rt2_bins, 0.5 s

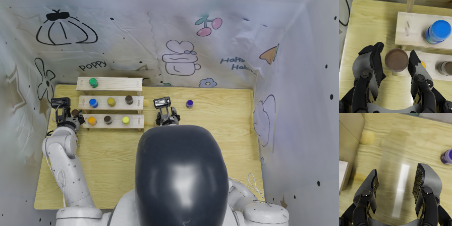R 483 19 96, 75 15 -65, 21 -98 1, 55. L 464 408 155, 77 6 -64, 8 -100 0, 35. Camera 28 10 1288, 36 -1 -93, -1 -100 0

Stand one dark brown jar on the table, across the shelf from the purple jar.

0 102 196 140 128 127 153 139 104 180 64 128 128 128 209
